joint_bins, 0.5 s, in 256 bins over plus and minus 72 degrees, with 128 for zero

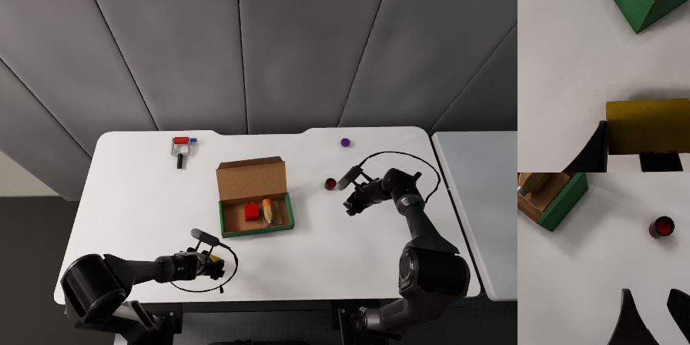R joints -10 96 -62 18 50 -66, 346 -288 151, 24 25 -94, 72 -69 0, 38. L joints -46 87 -21 55 15 -74, 182 155 45, 29 -10 -95, -40 -92 -2, 69. Camera -46 5 1025, 49 -1 -87, 0 -100 1

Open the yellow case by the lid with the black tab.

128 128 128 128 128 128 96 133 132 118 84 136 176 159
